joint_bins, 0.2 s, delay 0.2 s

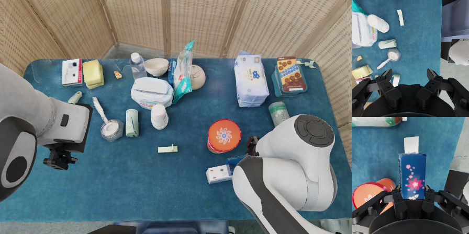R joints 2 -21 -1 -163 -1 141 32, 346 -246 148, -3 -1 -100, -97 -24 3, 49. L joints 1 -42 0 -153 1 113 45, 337 255 314, 4 1 -100, -100 0 -4, 85. Camera 220 1 830, 37 2 -93, 7 -100 1

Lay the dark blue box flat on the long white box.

128 132 128 126 128 134 127 26 128 128 128 128 128 128 128 255
